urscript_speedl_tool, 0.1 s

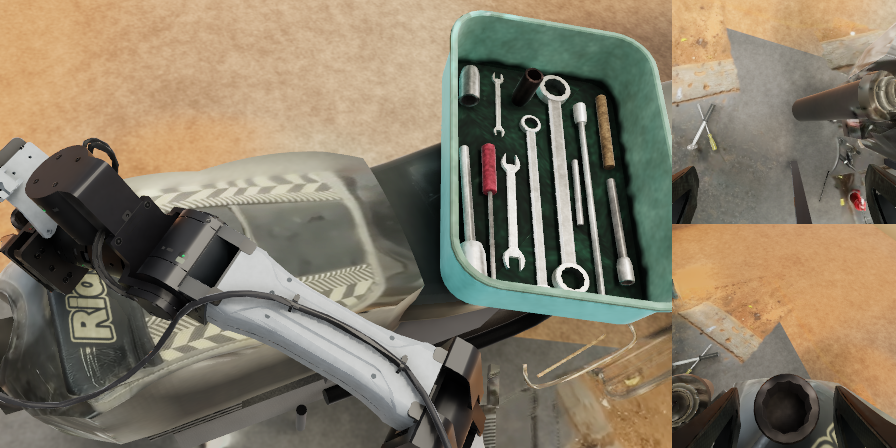R -235 605 299, -74 55 39, 46 -1 89, 57. L -410 583 118, -13 89 44, 97 2 25, 98. Camera 752, 12 88 46, 99 -13 0

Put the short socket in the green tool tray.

speedl(in_tool([-0.004, 0.001, 0.001, 0.00, 0.00, 0.00]), a=5) # right
rq_move(105) # right
speedl(in_tool([0.000, 0.000, 0.000, 0.00, 0.00, 0.00]), a=5) # left
rq_move(0) # left
